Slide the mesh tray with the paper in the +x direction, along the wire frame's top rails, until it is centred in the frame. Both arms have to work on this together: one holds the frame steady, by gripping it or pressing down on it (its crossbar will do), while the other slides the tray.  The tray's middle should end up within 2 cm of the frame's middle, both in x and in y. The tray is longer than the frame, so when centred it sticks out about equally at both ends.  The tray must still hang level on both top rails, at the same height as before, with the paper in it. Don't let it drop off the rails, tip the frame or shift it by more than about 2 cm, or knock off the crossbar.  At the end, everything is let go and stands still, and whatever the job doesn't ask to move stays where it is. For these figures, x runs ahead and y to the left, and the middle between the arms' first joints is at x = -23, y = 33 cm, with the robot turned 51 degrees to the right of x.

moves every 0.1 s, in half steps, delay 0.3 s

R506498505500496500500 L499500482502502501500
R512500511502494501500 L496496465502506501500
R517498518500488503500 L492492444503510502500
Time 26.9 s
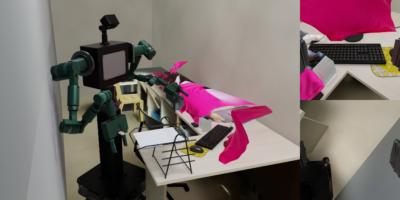C521 R462698586520597487441501419080e401675604 L576695788577538449444502417080e461673867

R522498524500484503500 L489490427505512504500
R524500535500482503500 L480486403506514505500
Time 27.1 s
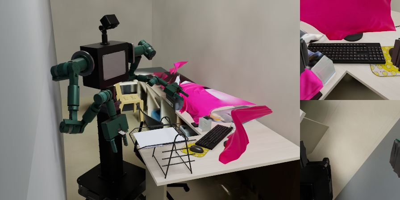C521 R463697586521597487442501419080e402674604 L576696786576540448443502418080e463674866

R525500544500478503500 L475482389506516505500
R521504548502476504500 L470476383506518505500e585544433
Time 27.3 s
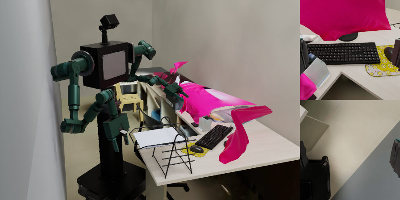C521 R465697588520597488446501416080e404674603 L575695779573542446440503420080e467677864

R516506549501476506500 L463476385508520506500e583538422
R509510552501476506500e506498502 L461474391509518504500
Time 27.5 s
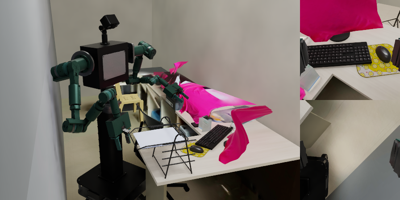C521 R468697592520597489453500412080e406673604 L573694768569545444436503424080e474682859

R505512554502476504500e502500501 L458472392506516505500
R501514553500476503500 L454470388505518506500
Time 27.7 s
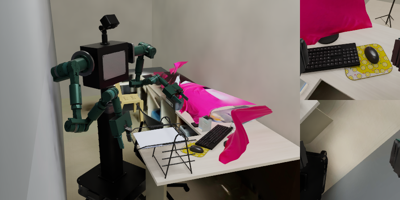C521 R470697597519598491461499408080e408673605 L569692756564548440430504428080e482686850

R499514552500476503500 L451472391506518505500e554504393
R496516552502476504500 L450476393506518505500e554496398
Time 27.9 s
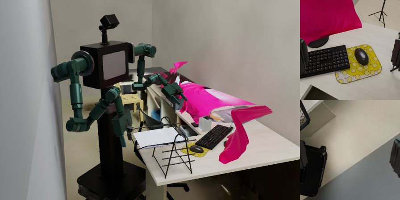C521 R470698603518598493470499405080e409672605 L565689744559552438426505433080e489689839

R495516551501476506500 L452476394508518506500
R495516551501476506500 L450480393508518506500
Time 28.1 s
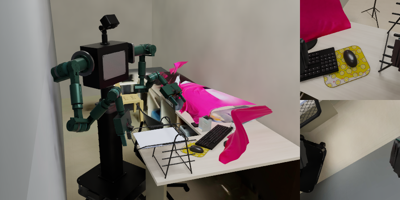C521 R470699608517598494478498402080e409673606 L560687732553555436421504438080e494690827

R495516551502476504500 L450482390505518506500
R493516552502476504500e499502504 L452492390505518506500e555470419
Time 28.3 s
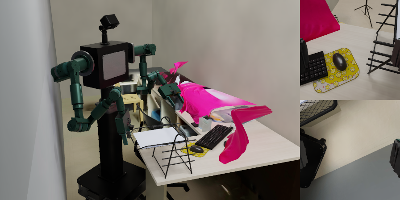C521 R470701613516599496487498401080e409673607 L555685720548558434417504444080e499690816

R493516552500476503500e500500503 L455496389506518505500e565464426
R495516551500476503500 L464504388508518503500
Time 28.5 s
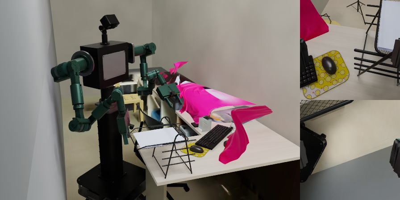C521 R469703619514599498497498400080e410674609 L549683709541562433414504450080e503687805

R497516550501476506500 L469516387508518506500
R499512544501480506500 L477522403505516506500e546460445
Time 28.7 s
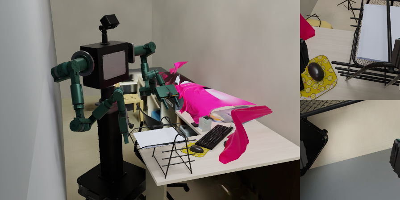C521 R468704625512599499506499400080e410674610 L543683696535564432410502456080e507684796

R501508538500484503500 L485524419504512505500e551462461
R501508528502488501500 L493520442503510502500
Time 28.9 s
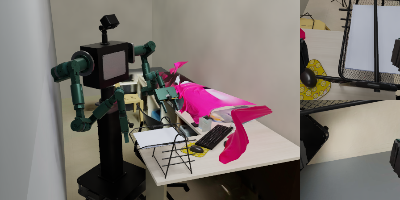C521 R467706630511599500515499401080e410675611 L540685685529568433407502462080e512680788

R502506521502490501500e505496496 L497516460503506502500
R502504511e503494492 L498506479
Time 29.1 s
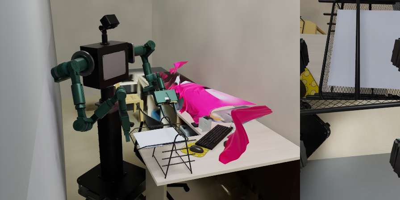C521 R467707634509600501523499403080e412675612 L537687674523570432406500467080e516675782

R502502504 L499500494e519494502
Le516498505
